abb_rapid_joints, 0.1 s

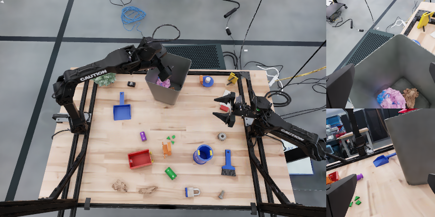R joints -31 7 0 2 -21 13, 73 -226 173, 19 98 -9, 94 -21 -25, 80. L joints 24 99 103 -40 -16 3, 229 15 325, 55 -61 -57, -81 -54 -21, 79. Camera -312 22 1031, 40 0 -92, 2 -100 0
T_ROB_R: MoveAbsJ [-30.7,6.5,0.1,1.7,-20.7,13.3], vmax, fine, tool0;
T_ROB_R: g_MoveTo 79.8;
T_ROB_L: MoveAbsJ [23.8,98.7,103.5,-39.8,-15.8,2.9], vmax, fine, tool0;
T_ROB_L: g_MoveTo 79.1;

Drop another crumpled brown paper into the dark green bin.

T_ROB_L: MoveAbsJ [23.9,99.2,105.4,-41.6,-15.7,2.6], vmax, fine, tool0;
T_ROB_L: g_MoveTo 79.8;
